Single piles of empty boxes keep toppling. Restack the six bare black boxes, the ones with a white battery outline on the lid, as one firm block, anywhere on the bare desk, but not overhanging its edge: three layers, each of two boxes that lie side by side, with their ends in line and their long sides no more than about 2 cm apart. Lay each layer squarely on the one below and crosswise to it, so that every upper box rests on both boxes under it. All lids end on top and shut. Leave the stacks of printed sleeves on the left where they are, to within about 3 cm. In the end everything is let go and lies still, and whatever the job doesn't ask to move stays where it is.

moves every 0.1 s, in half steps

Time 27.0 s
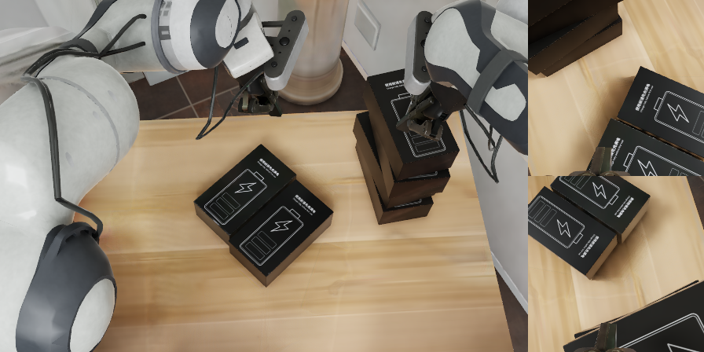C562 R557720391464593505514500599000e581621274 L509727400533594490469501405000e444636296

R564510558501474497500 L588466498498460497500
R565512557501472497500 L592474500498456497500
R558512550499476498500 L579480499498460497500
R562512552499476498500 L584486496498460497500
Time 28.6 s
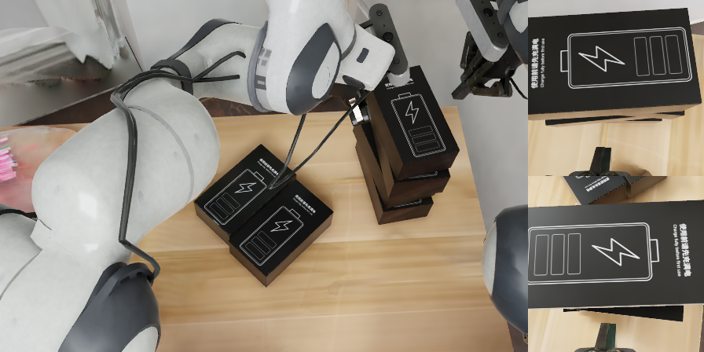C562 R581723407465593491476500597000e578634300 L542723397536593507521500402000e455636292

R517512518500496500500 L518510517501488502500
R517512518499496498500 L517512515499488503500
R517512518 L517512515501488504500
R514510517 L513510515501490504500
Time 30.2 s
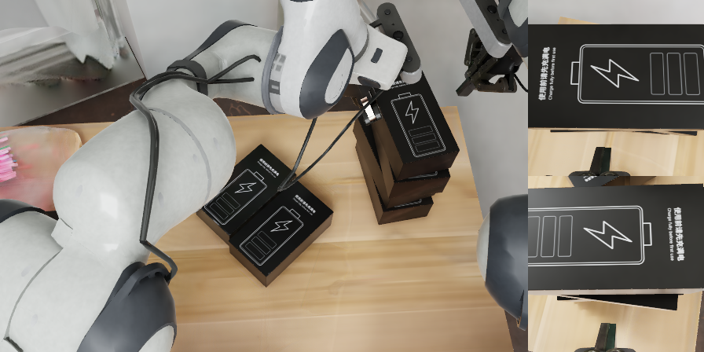C562 R583725410466593490474501597000e578637304 L546725400535593510527501404000e458638294

L497498495
L497498495
L497498495
L497498495
L498498497
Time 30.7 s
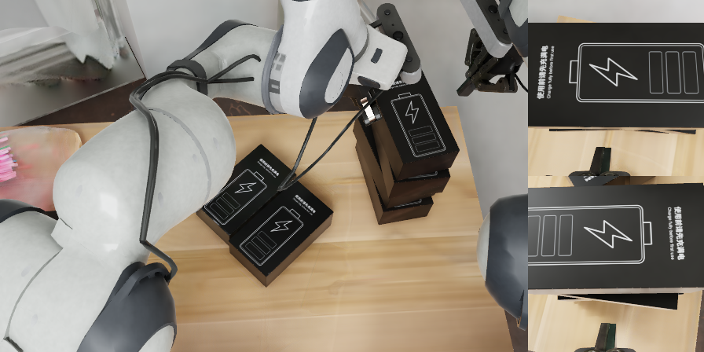C562 R584724410466593490474501597000e578637304 L546725399535593510527500404000e458638294

L498498497
R492518498501498502500 L500514500
R484534498 L501530502502502499500
R481560496 L505554504
R478580496 L511576505
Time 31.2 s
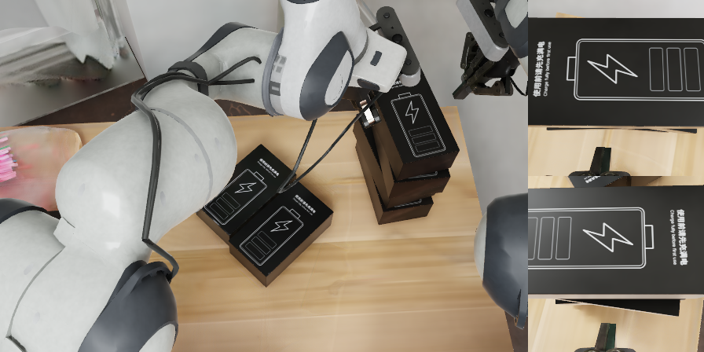C562 R582728409465593490473501596000e577637304 L546728399534594509527500404000e458639295

R481580496 L513578505
R483572497 L515570504
R477546494 L528546505503504498500
R468524492 L539522505505504497500
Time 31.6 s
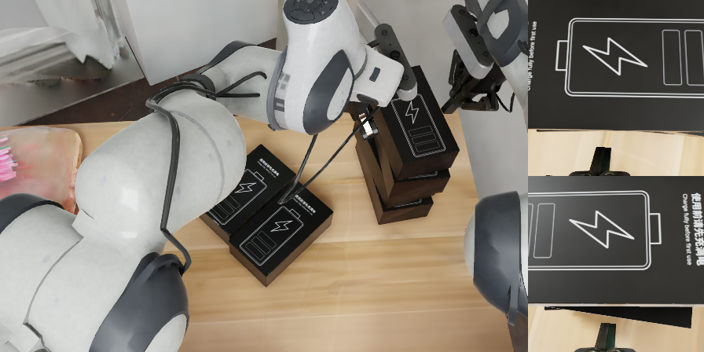C562 R580737409465593489473502596000e576639306 L547738400534594509528499404000e460642297

R457510490504500502500 L549506505506504494500
R452504489 L556496508507504493500
R454500485502500503500 L552496509507502493500
R455496480 L551496507504500492500
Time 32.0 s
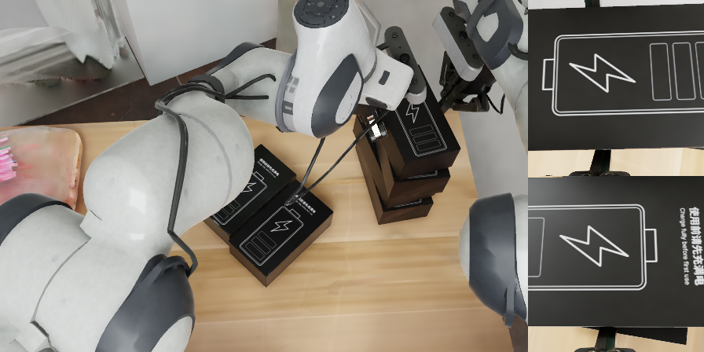C562 R577738410466593489472501596000e575639306 L550738400534594510526501403000e461643297

R455480473497502502500 L547482505503500493500
R455464470494502499500 L543468500501498494500
R444442468494498499500 L532450493504496495500
R435424464494494499500 L519434489505492497500
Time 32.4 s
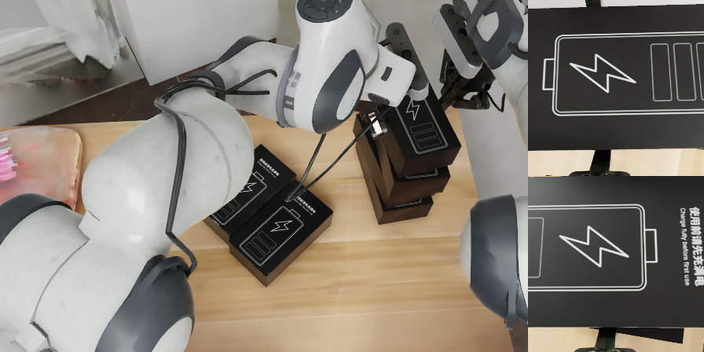C562 R576736410467594490471500596000e575638305 L549735400533594510527500404000e460642297

R405430460492486503500 L494436480507486496500
R379444456490478507500 L469444472507478496500
R368464454488474508500 L460460469507476496500
R358480451487470509500 L452474465508474497500
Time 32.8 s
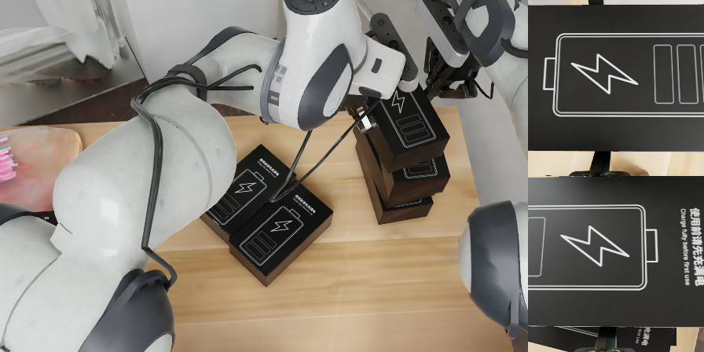C562 R567729409466593487464500593000e573637303 L541728397529595512536501407000e457636291

R358488451487468509500 L453480466508474497500
R364492452486470507500 L458484470509476496500
R365500454487470509500 L459490472508476494500
R365504454487470509500 L460496476510474493500
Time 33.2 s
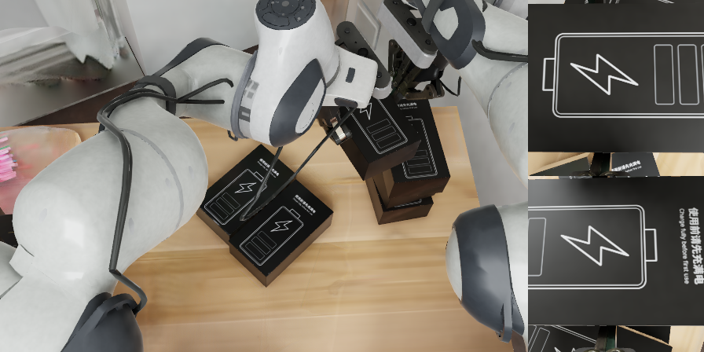C562 R552729407465592481452500588000e571638304 L528728391524596514548501412000e452629284

R368508454487470509500 L462498480510476493500
R369516453487470509500 L462508483510476493500
R371524452487470509500 L461514485510476493500
R377528453487472509500 L465518487511478495500
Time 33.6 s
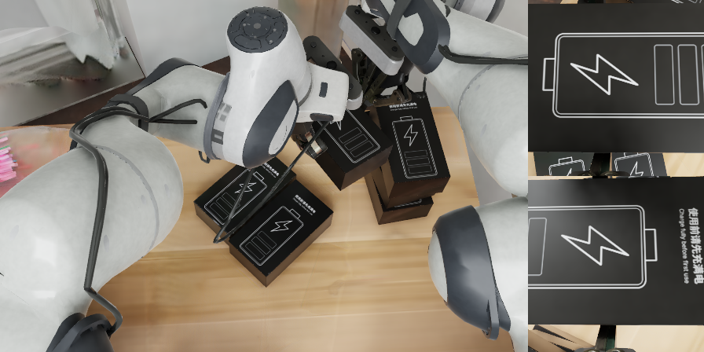C562 R539733405466591475442500581000e567642307 L517731387520597515558501419000e448626278

R382540454488474508500 L469532494511478495500
R388548455488476508500 L473542499511480495500
R394550458490480507500 L479546505510482493500
R403558460490482507500 L485556513510484493500
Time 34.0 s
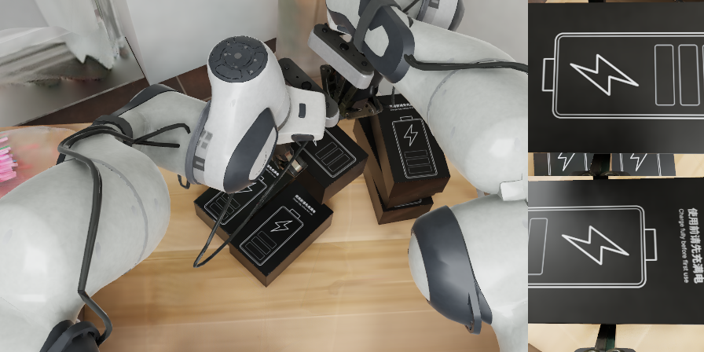C562 R529741403467590470434501575000e564646310 L508739383517597516566501425000e447625276

R408564461491484508500 L491564518510486493500
R417564462491486508500 L497566524510488490500
R425572464493488507500 L502574528510490490500
R430572465493490507500 L507574532510492490500
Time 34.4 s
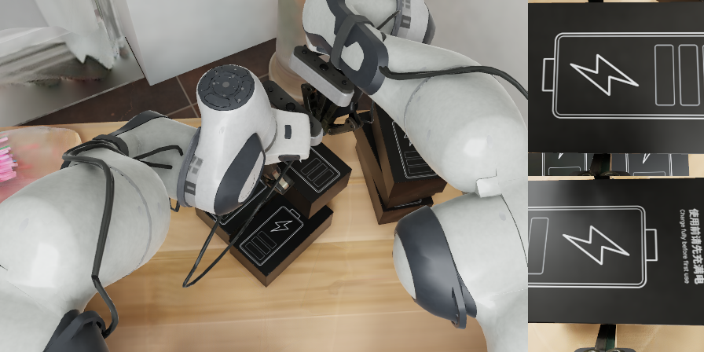C562 R523753402469589468430501571000e561651313 L503751381515598516569501428000e447626279

R439556467493492507500 L514558532510492490500
R444548468491494508500 L520548533511494488500
R449536467491496508500 L525538534511496488500
R452526468491496508500 L525526534511496488500
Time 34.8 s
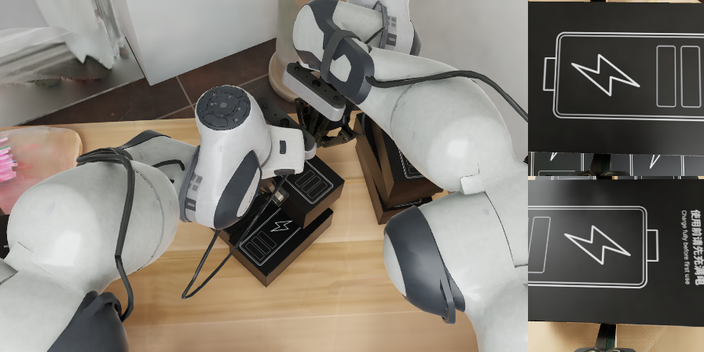C562 R521762402470589467429502570000e559655316 L502760380515598516571501429000e449628283

R452520468492496510500 L528520534512498489500
R452516468492498510500 L528516534512500489500
R454508468492498510500 L530508533512500489500
R460500469494498509500 L526500531509500489500
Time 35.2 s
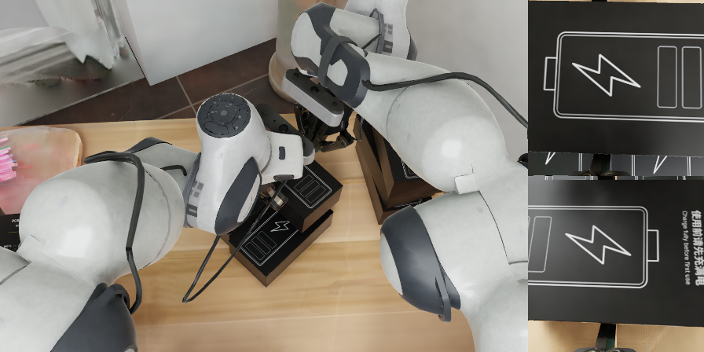C562 R521766402470589467428502570000e559657317 L501764380514598516571501429000e450630285

R465494473494498509500 L522496526509500489500
R470490474496500508500 L517492522509500492500
R475488478496500508500 L513492520509500492500
R481488479497502507500 L510494515507500493500
R482488481497502507500 L510494515507500493500
R481488479497500507500 L510494515507500493500
R481488479497500507500 L512494514507500493500
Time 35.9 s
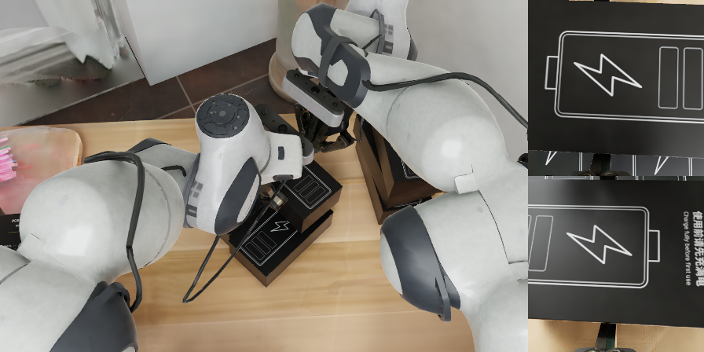C562 R521766402470589467428502570000e559657317 L501764381515598516571501430000e450630285

R481488479497500507500 L511494512507500493500
R480488477497500507500 L512496511506500494500
R477488477496500505500 L510496508504500495500
R476488475496500505500 L509496506
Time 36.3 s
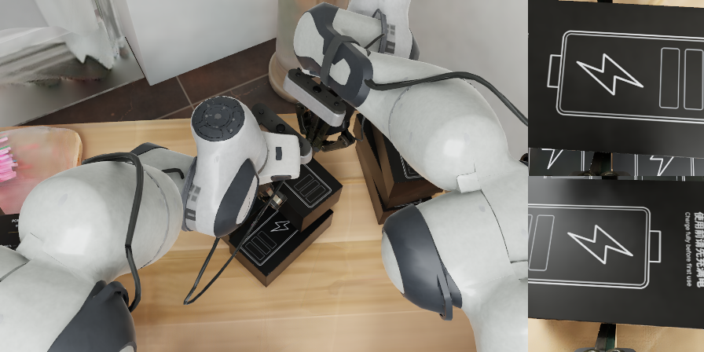C562 R521766402469589467429501570000e560657317 L501764381516597518571501430000e450630285

R479488476496500505500 L509496506
R480488475496500505500 L512494507
R480488475495500503500 L512494507
R480488475495500503500 L512494507
R480490475 L512494507
R480490475 L512494507
R480490475 L512494507
R468490471492498506500 L518490509505498497500
R455492465488496508500 L525488512506496494500
R455496465490496510500 L525494512506494494500
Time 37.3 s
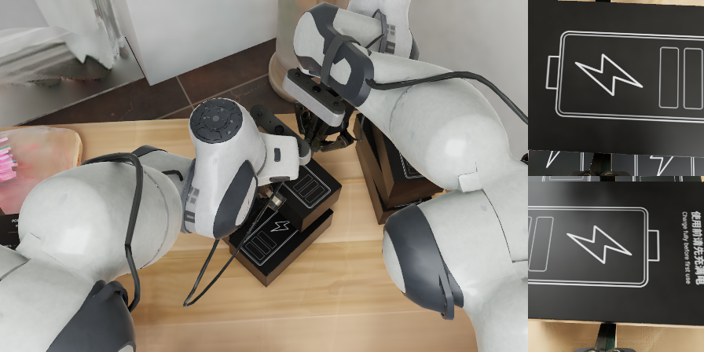C562 R521766402468589467429500570000e560657317 L501765381517597518572500430000e450630285

R455500465488494508500 L526500514507494496500
R458508470491496508500 L525504515507496496500
R463516474493496507500 L523506516505496497500
R470518481494498506500 L518508512
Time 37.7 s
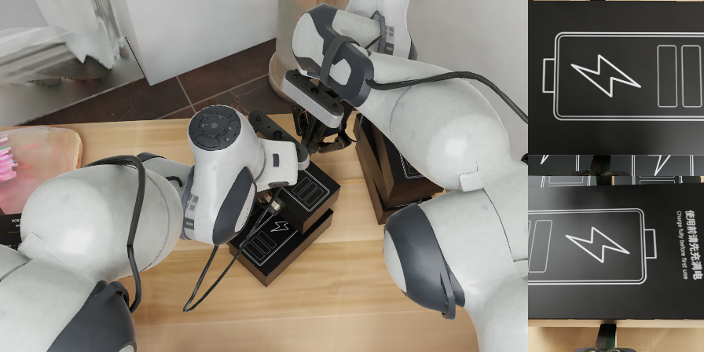C562 R520767402467588466428500569000e560657318 L501767380517597518572500431000e450630286

R479518487494500506500 L511510509503498498500
R501512509498502504500 L492512491500498500500
R523506530499502503500 L471516471497498502500
R537502545503502501500 L459518458494498502500
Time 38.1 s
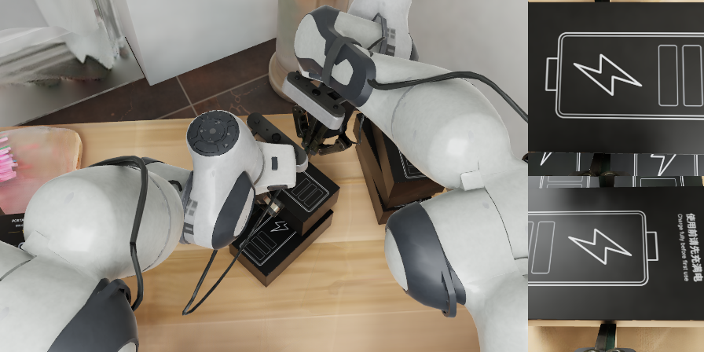C562 R520768402466588466428500570000e561658318 L500768380517597519573501431000e450630286

R539498546 L460512455492498503500
R536498546 L465500456493500504500
R525482534502500496500 L478470464493502504500
R518468527503500493500 L487446470495504503500
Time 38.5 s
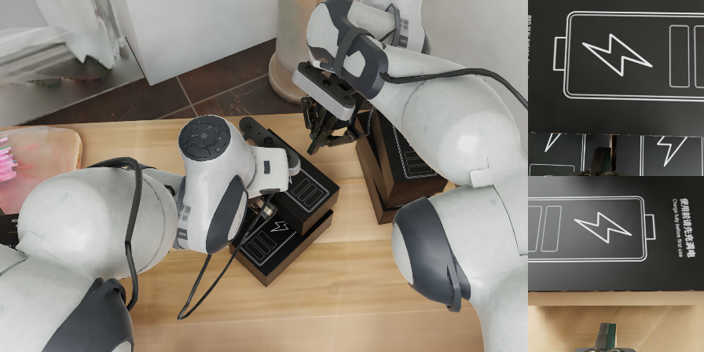C562 R523765405465587467429498570000e563658319 L498768379517597520573501432000e449629285

R525438522503504493500 L498416475495508503500
R537412516502508492500 L507396478495512503500
R569392509502518489500 L528382488495520503500
R597378504502524489500 L546378500497526502500
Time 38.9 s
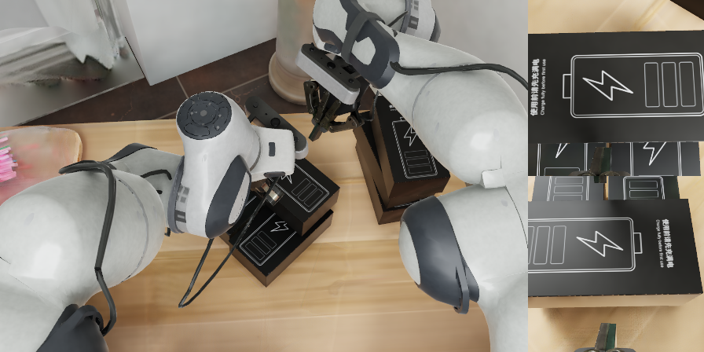C562 R525753407463587468431497572000e565655317 L502753380520596520569501428000e446626279

R615398499503530486500 L553402507497530502500
R623422489502530484500 L555430513497530502500
R620446484502532484500 L553454515497530502500
R619468483502532484500 L556476518494530502500
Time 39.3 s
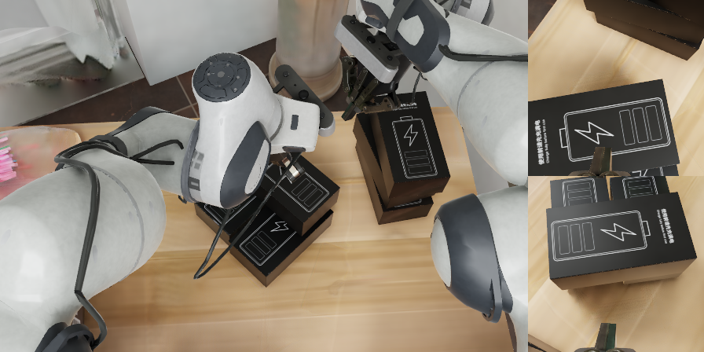C562 R539740407460588474441497581000e571645311 L512738384524595520558503418000e446624276

R619482487502534484500 L559490520494530502500
R621488490503534483500 L563500525493530500500
R598494494502526484500 L547508519491522501500
R598496494502528484500 L550514520491524501500
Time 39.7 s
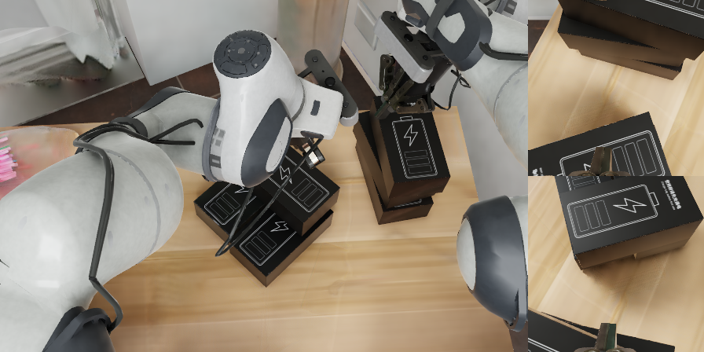C562 R552737406459589479453498588000e575640307 L522735388529594518546503411000e448627280

R601500497503530483500 L553516522491526501500
R614502498503534483500 L564514527493530500500
R598502494503528483500 L551516519491524501500
R601502492502528484500 L553518522491524501500
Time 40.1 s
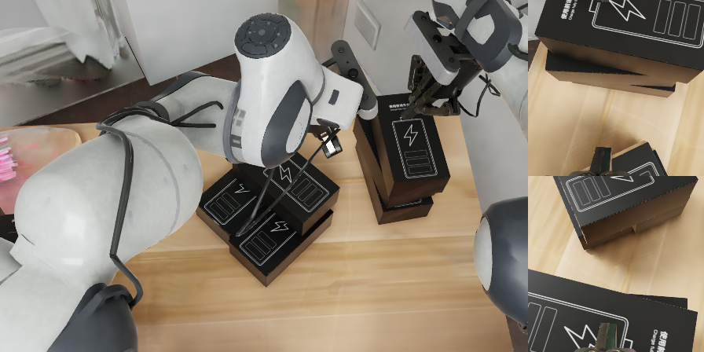C562 R564737406459590485464499593000e578637304 L531735393532594515534504406000e451631287

R596502493502528484500 L553520522491524501500
R596504493503528483500 L553520522491524501500
R579504492502522484500 L539518515491518501500
R572504492503520486500 L534520511491516501500
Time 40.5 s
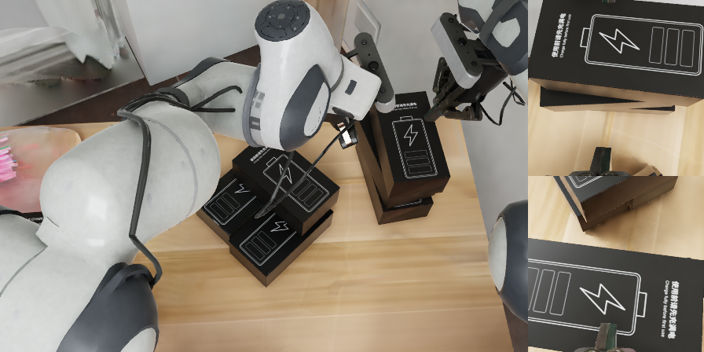C562 R573738405459591490474499597000e580636302 L539736397535593512525504403000e454636292

R563504493501518487500 L527520508492516503500
R562504495501518487500 L524520503492514503500
R560504496501516487500 L521520503492514503500
R555502496501514487500 L516520499491512504500
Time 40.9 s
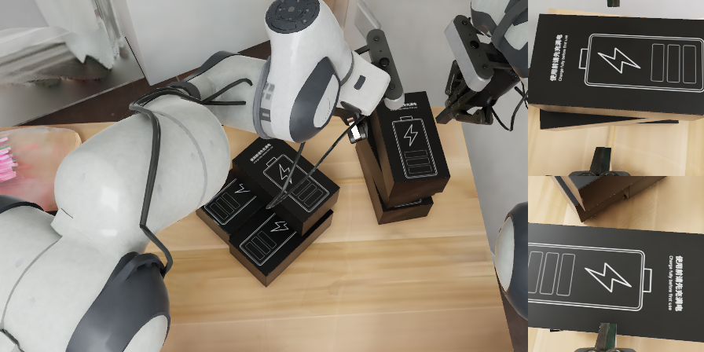C562 R578738405460591492480500598000e581635301 L544737399536592511519504402000e456639296

R545500499501512487500 L507518496491508504500
R542502498501512487500 L504520495491508504500
R542504498501512487500 L504522495492508506500
R544508497501512487500 L506524494492508506500
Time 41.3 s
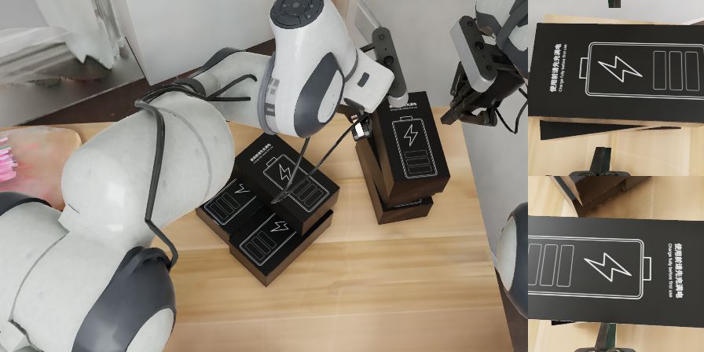C562 R580739405460591493483500599000e582635301 L546737400537592510517504401000e457641298

R545508496501510487500 L507524493492508506500
R541504496502508489500 L503522491492508506500
R537500497502508489500 L498520489492506506500
R535498498502506489500 L494518487492504506500
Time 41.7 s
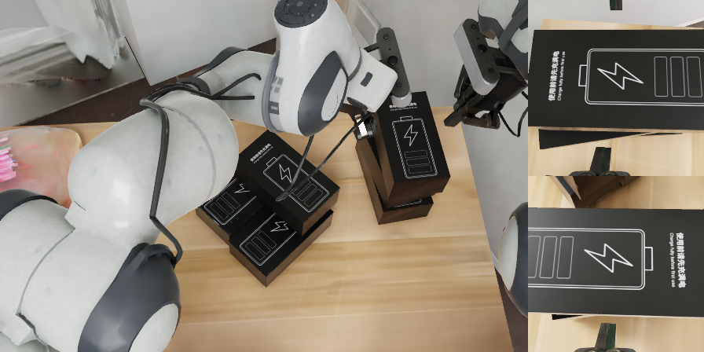C562 R581740405461592494485500599000e582634301 L547738401538592509515503401000e458643299

R532496498502506489500 L491516487492504506500
R531496499500506490500 L490514485492504506500
R531498499500506490500 L490514485492504506500
R527498496500504490500 L492514488493502504500
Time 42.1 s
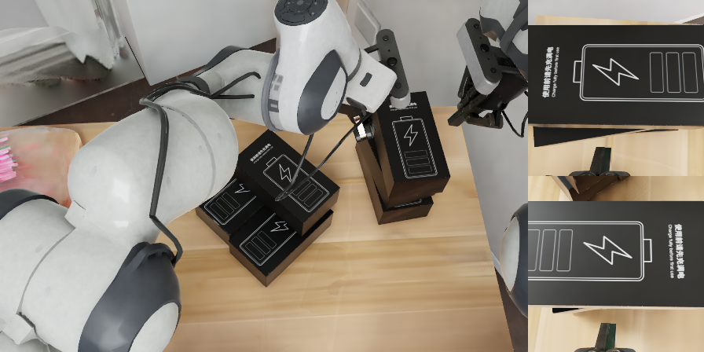C562 R584740405463593495486500599000e582634300 L547739400537593506514501401000e458643300

R519498497500502493500 L496510493496502505500
R509500496 L498506497
R502500499
hold
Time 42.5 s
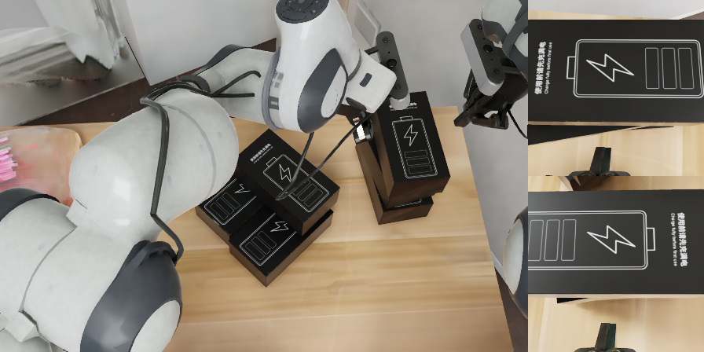C562 R585739404465593495487500599000e582633299 L547740399536593504513500401000e458644300

hold
hold
hold
hold
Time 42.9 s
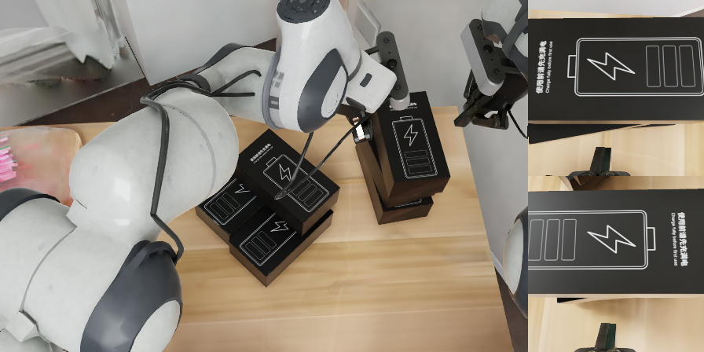C562 R585740404465593495487500599000e582633299 L546740399536593505513500401000e458644300

hold
hold
hold
hold
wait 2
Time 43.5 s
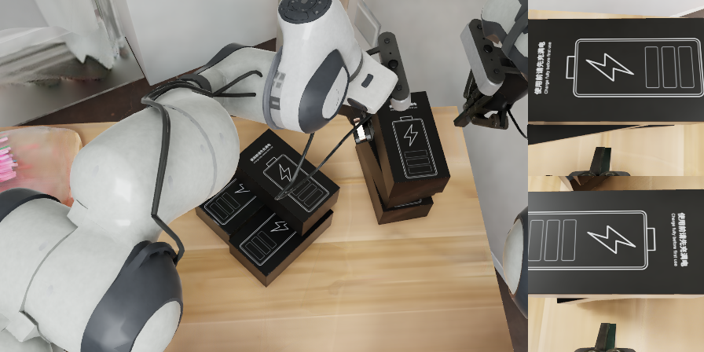C562 R585740404465593495487500599000e582633300 L547740399535593505513500401000e458644300

hold
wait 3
R498520504501502502500 L503518505
R493538507 L508534509502502499500
R487560506 L514558510
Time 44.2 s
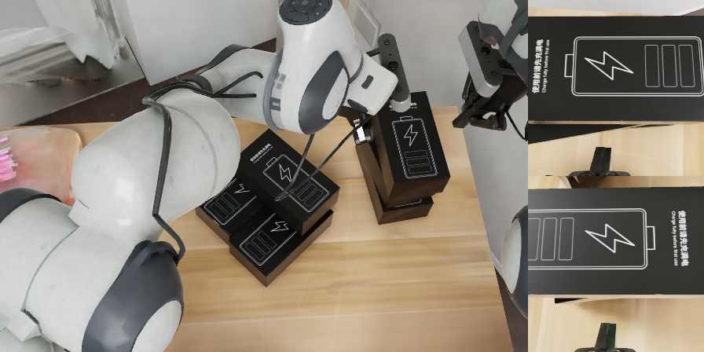C562 R585742404466594495487500599000e582634300 L547742399535594505513500401000e458644301

R483576504 L519576511
R482570502 L519574511
R482560502502502506500 L519564511
R473534504503502508500 L528536513
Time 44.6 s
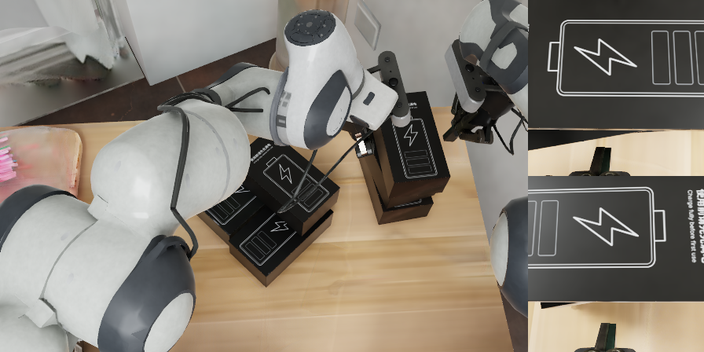C562 R583753404468594494487502599000e581637304 L549753399535594504513499401000e460648303

R463512503504500509500 L535514513
R455500501505500511500 L544500511504502495500
R450494500505500511500 L546494507506502494500
R452492496502500511500 L541494504504500495500
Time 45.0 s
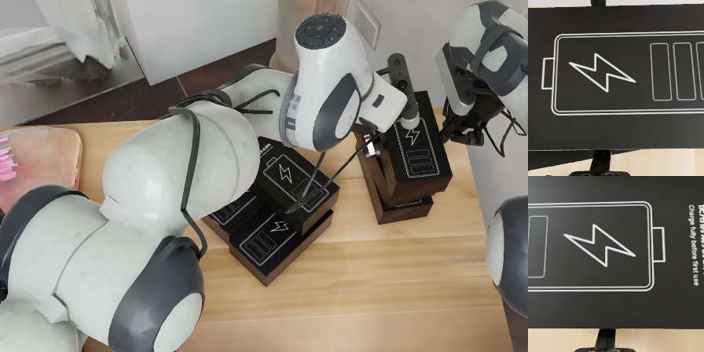C562 R581754405467594494486501599000e580637304 L552753400535593505512501401000e462651304

R446488491501500512500 L544494501503500493500
R447472485498500508500 L541478496501500494500
R446456481497500507500 L538464491499498496500
R434434482497494507500 L525446488501494494500
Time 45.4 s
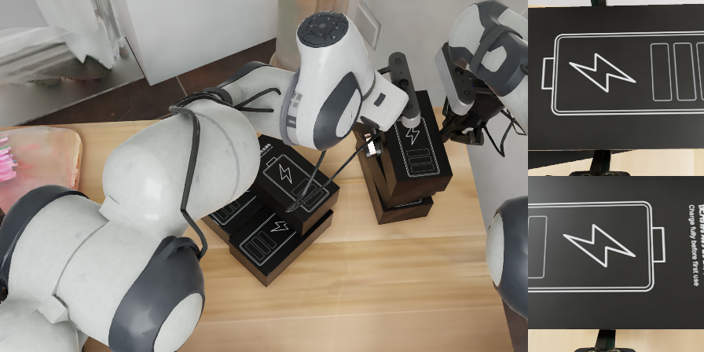C562 R580753405468595494486501599000e580637304 L552752400534594505513500401000e462650304

R423416479496490508500 L515430483503490493500
R394426480493480512500 L488432475504482495500
R368442476491470516500 L464440464504474495500
R357462474490466517500 L453454459504472495500
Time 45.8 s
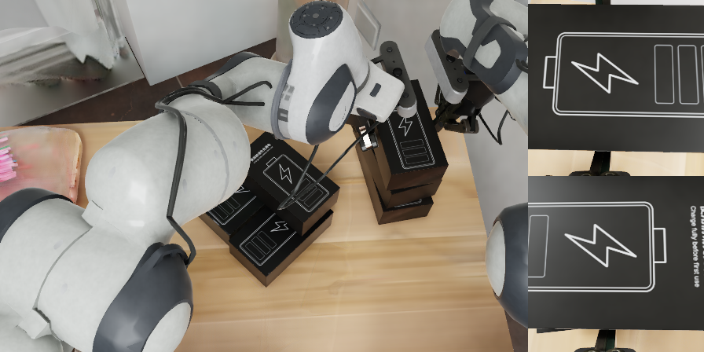C562 R574746405469595493479501598000e579635302 L546745399532594507522500402000e460644300

R350474471490462517500 L448466458504470495500
R349482469488460518500 L448474458505468497500
R351486468488460518500 L451478460507468496500
R348488468486460519500 L449480464508468497500
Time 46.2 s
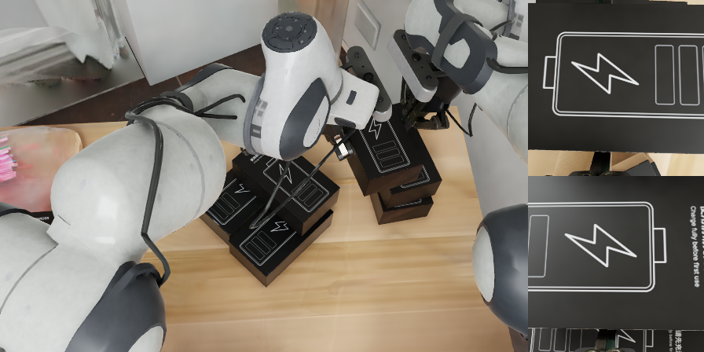C562 R560745404469594486464502593000e576637303 L533743393528596511537500407000e455636292

R348488468486458519500 L449482467508468497500
R349488467486458519500 L449482471511468498500
R350490464485458517500 L449484474511468498500
R352490463485460517500 L450486476509468496500
